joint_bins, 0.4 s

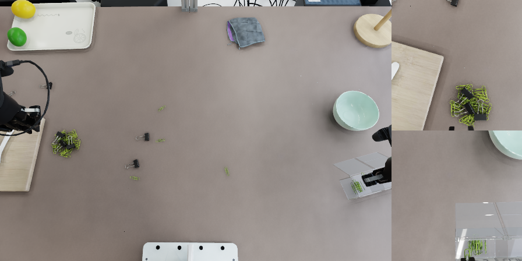R joints 35 -111 122 -63 113 50, 283 -479 107, 0 -1 -100, 25 -97 1, 7. L joints -48 -94 -114 -97 -121 -68, 422 427 143, 0 0 -100, 25 -97 0, 18. Camera 181 -11 785, 34 -1 -94, -1 -100 1

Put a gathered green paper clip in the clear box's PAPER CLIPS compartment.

117 137 103 147 121 137 19 128 128 128 128 128 128 51
